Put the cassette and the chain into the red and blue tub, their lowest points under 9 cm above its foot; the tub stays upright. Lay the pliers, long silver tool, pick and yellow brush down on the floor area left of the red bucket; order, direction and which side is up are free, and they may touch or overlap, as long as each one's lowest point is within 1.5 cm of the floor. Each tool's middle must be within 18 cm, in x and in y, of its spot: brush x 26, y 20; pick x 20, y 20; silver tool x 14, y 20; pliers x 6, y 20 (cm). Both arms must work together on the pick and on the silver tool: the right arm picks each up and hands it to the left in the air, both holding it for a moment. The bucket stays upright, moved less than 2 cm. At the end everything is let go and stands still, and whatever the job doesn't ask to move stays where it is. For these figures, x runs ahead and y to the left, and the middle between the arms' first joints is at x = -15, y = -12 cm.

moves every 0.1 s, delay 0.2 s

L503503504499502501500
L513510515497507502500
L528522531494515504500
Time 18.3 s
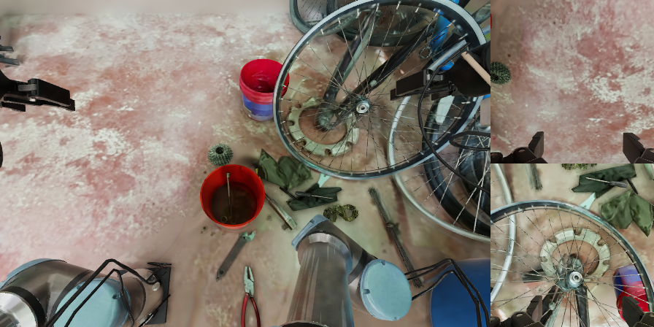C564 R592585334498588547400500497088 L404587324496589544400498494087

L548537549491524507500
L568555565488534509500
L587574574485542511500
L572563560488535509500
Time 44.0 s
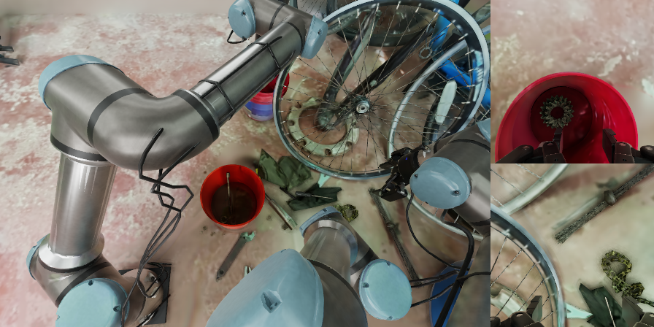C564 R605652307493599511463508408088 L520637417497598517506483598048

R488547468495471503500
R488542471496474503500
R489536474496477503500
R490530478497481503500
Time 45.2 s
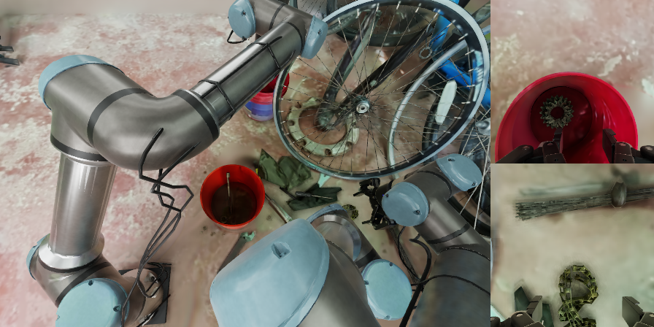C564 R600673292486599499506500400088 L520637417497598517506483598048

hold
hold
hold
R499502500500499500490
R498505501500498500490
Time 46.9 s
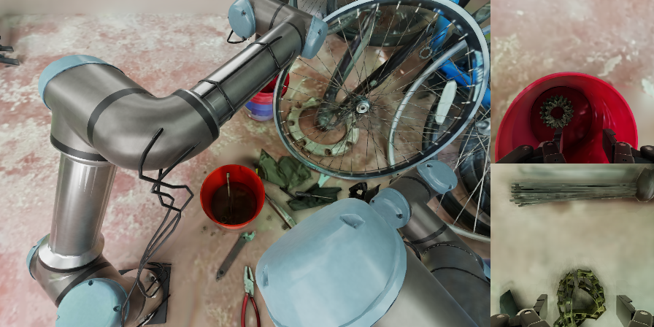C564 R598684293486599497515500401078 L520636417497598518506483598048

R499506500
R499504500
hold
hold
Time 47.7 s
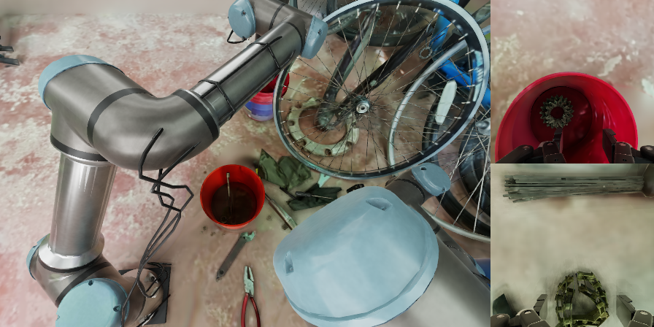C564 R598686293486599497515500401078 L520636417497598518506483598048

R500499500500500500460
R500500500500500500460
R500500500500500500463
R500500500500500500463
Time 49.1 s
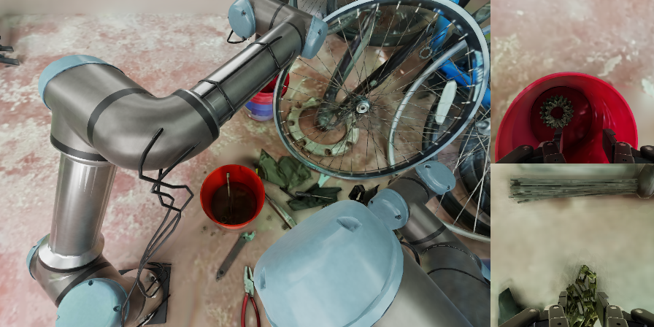C564 R597682293486599497515500401036 L520636417497598518506483598048

R498475499
R497475499
R497475499
R497475499
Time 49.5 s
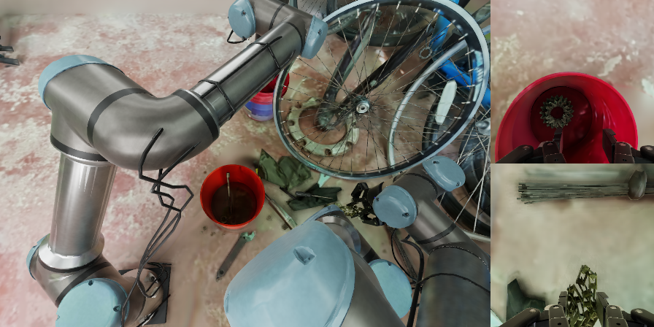C564 R597676293486599497515500401036 L520636417497598518506483598048

R497475499
R497475499
R497475499
R497475498
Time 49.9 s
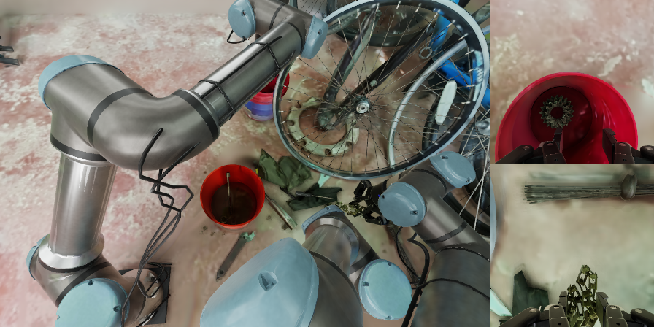C564 R596670292486599497515500401035 L520636417497598518506483598048

R497475498
R497475498
R498475499
R498475499
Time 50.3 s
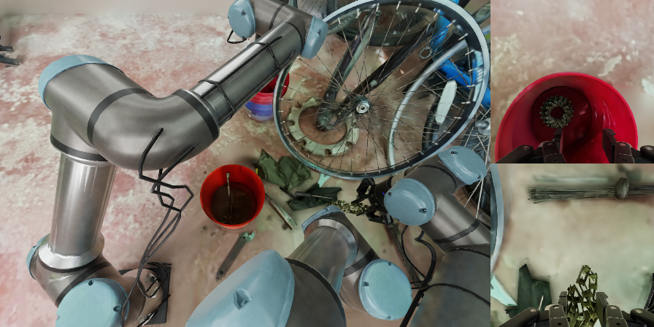C564 R595664292486599497515500401035 L520636417497598518506483598048

R498475499
R497475499
R497475499
R497475499
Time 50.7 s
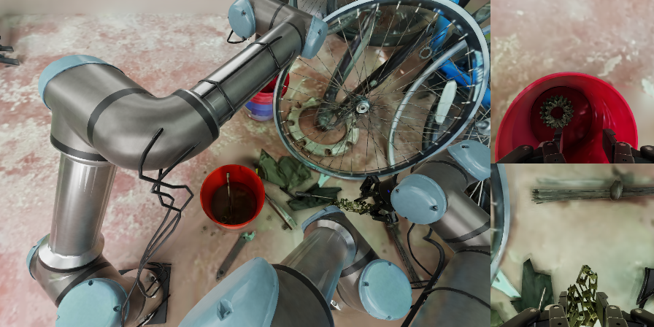C564 R594659291486599497515500401035 L520636417497598518506483598048

R497475499
R497475499
R497475499
R497475499
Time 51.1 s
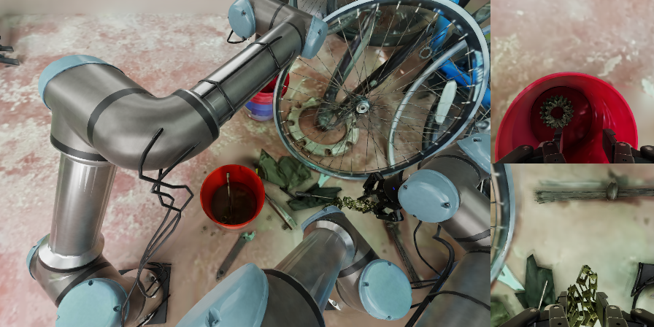C564 R594653291486599497515499401035 L520636417497598518506483598048

R497475499
R497475499
R497475499
R497475499
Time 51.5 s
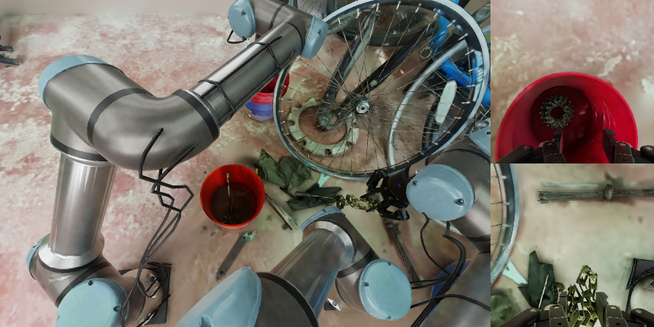C564 R593647291486599497515499401035 L520636417497598518506483598048

R497475499
R497475499
R497478499
R497481499
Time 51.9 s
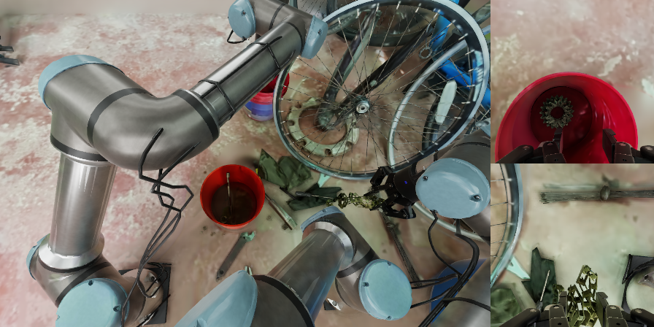C564 R592641290486599497515499401035 L520636417497598518506483598048

R498486499
R499491500
R499494500
R500497500
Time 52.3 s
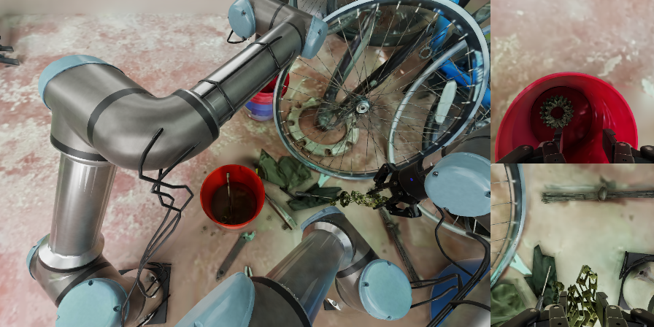C564 R591637290486599497515499401035 L520636417497598517506483598048

R500498500
hold
hold
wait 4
L499499499500500499500
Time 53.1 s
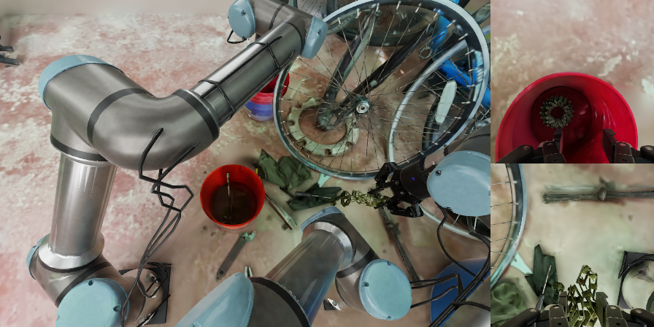C564 R591636290486599497515500401035 L520637416497598517506483598048

L497495497500498496500
L493490493500496491500
L488481489500493485500
L483473483500490479500
L477465476500488473500
L472457468500487468500
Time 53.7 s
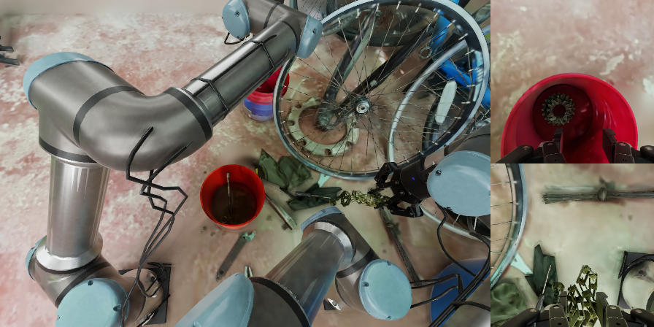C564 R591636290486599497515500401035 L518634415504598517501483598048

L467451459500486464500
L462445449500487461500
L458442439501487460500
L455440428501489459500
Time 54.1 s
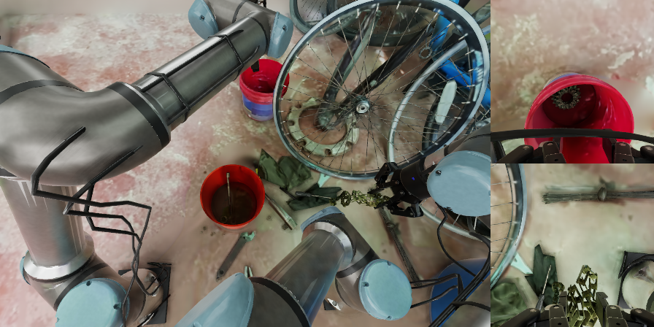C564 R591636290486599497515500401035 L511623407529594519485484598048

L453440419501491460500
L452443411502493461500
L452447406502496463500
L454453404502498466500
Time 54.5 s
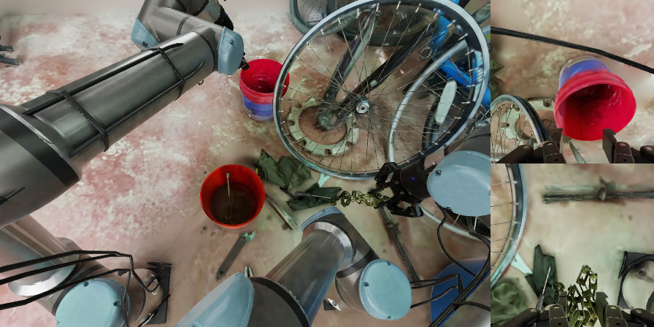C564 R591636290486599497515500401035 L501609390556579524472491596048

L458461407502499470500
L463468414502500475500
L470476427502501480500
L478484445502501486500
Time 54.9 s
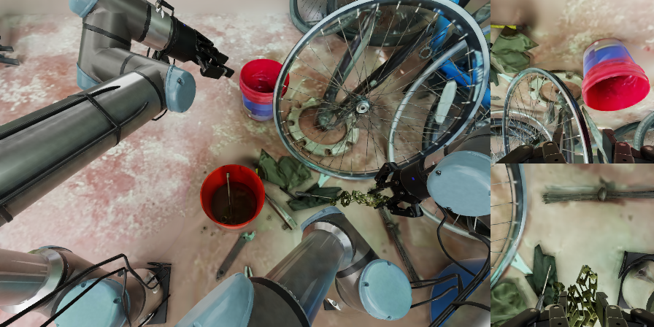C564 R591636290486599497515500401035 L490598367575560527468498595048

L486490464501501491500
L492495479501500495500
L496497489
L498499495
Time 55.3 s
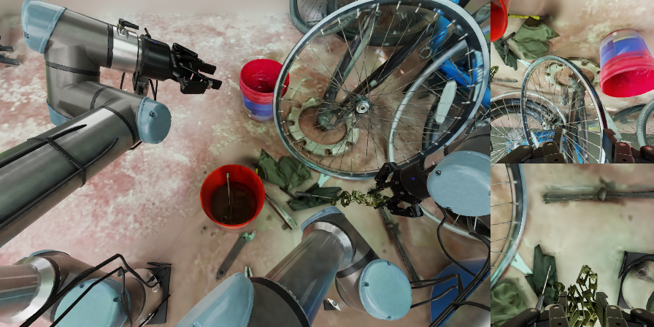C564 R591636290486599497515500401035 L486594355582551527469500595048

L499499498
hold
hold
hold
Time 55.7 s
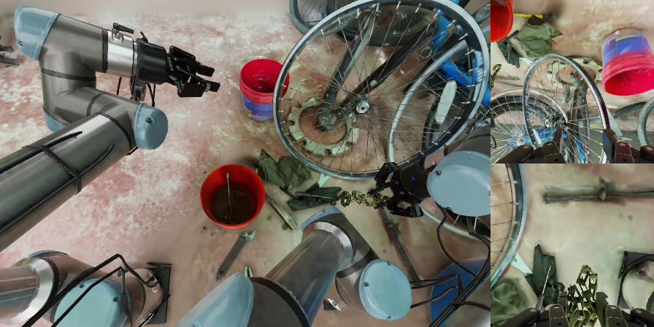C564 R591636290486599497515500401035 L485594353582550527469500595048

hold
R500497503
R499487509501499500490
R497473520
R495455534501498500490
R489440549501497500490
R481426565501496500490
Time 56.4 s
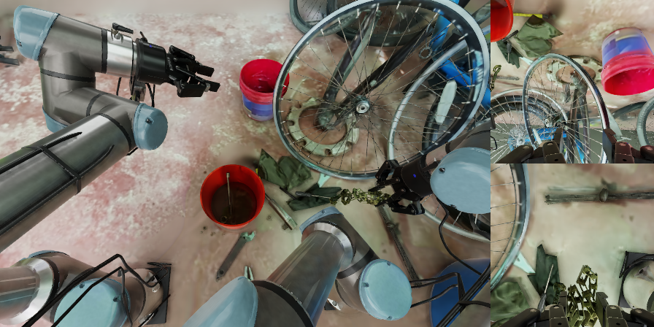C564 R591633293486599498516500401035 L485594353582550527469500595048

R470417580501495501490
R454412594501495502490
R460432576501496502490
R444433582501496502490
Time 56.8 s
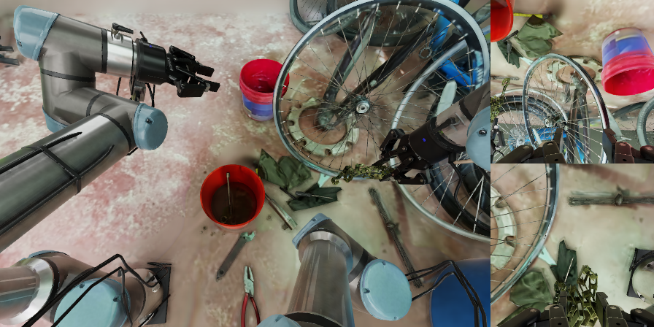C564 R587615309486599498519501402035 L485594353582550527469500595048

R427435586501495503490
R437450569500496502490
R417449574500496503490
R399452573499496503490
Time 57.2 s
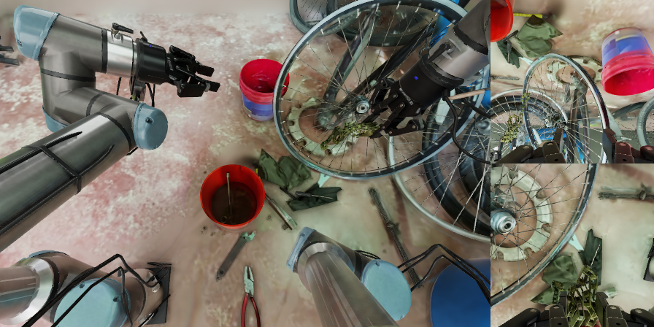C564 R573598329484599498523502403035 L485594353582550527469500595048

R415463557499496503490
R398464555499496503490
R387468549498496503490
R408476536498497502490
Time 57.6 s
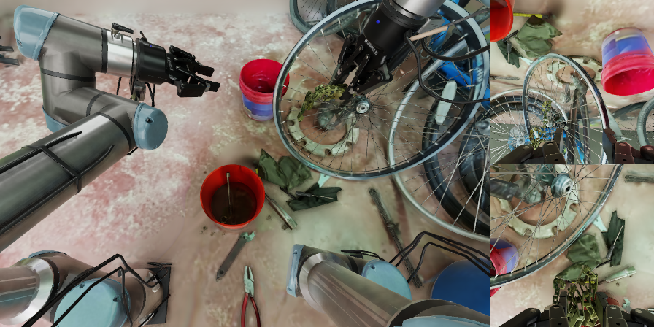C564 R552588345482598497526502403035 L485594353582550527469500595048

R400479531498497503490
R401483523498497502490
R406486518498497502490
R422489512498497502490
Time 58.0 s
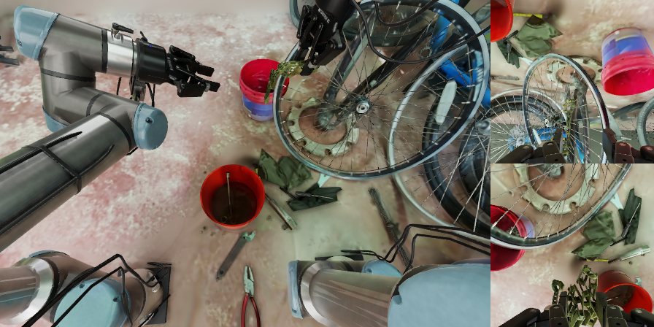C564 R529582354480598495529501404035 L485594353582550527469500595048

R446493507
R468496503
R483498501
R492499500
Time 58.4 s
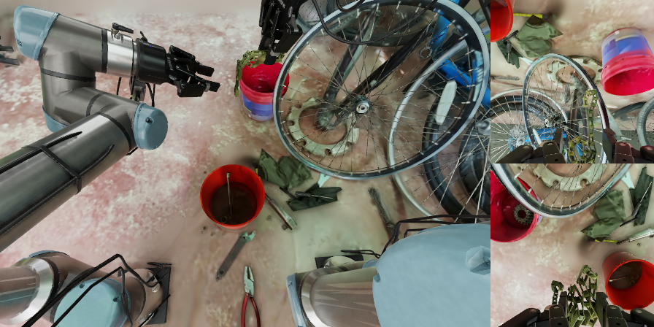C564 R511580357479598493531500405035 L485594353582550527469500595048

R496499500
R497499500
hold
hold
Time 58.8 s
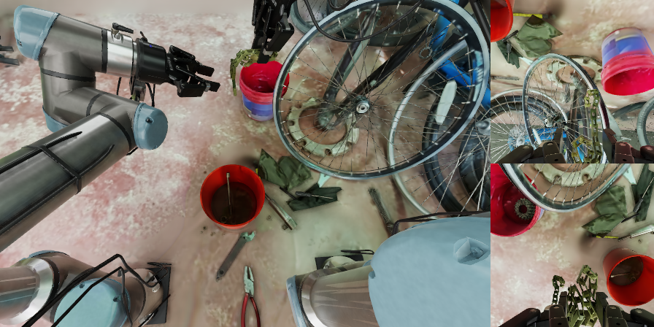C564 R509580357479597493531500405035 L485594353582550527469500595048

hold
hold
hold
hold
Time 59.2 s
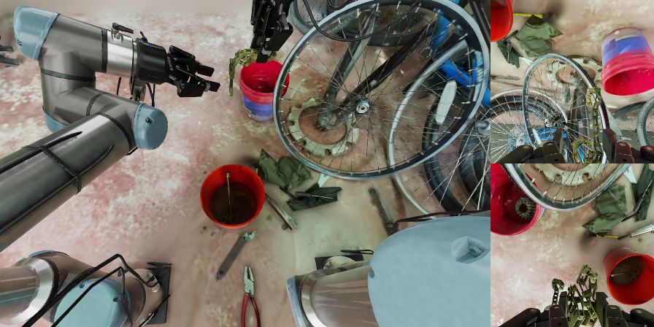C564 R509579357479597493531500405035 L485594353582550527469500595048

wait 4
L502502502
L503503504
L506505508
L510507511
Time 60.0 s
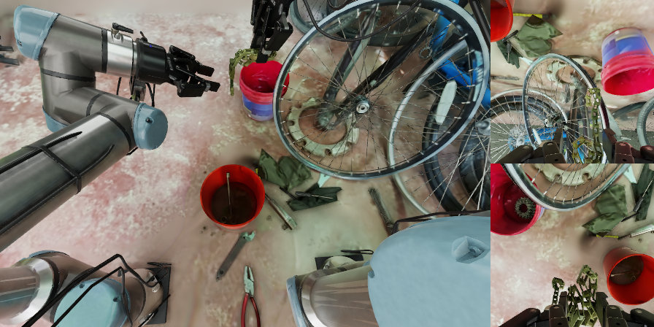C564 R509579357479597493531500405035 L485594354582550527469500595048

L512508514
L514509516
L514509516
L513509516
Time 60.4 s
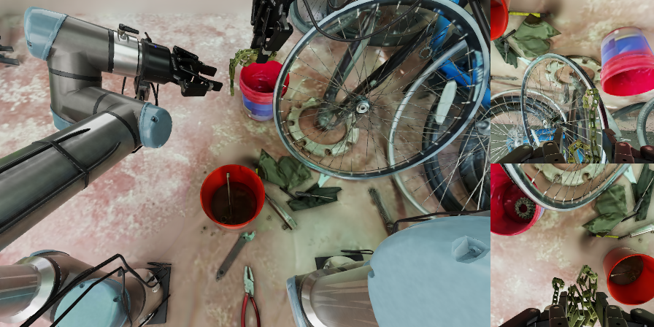C564 R509579357479597492531499405035 L487596356582550527469500595048

L511507513
L510506512
L510506511
L510506510
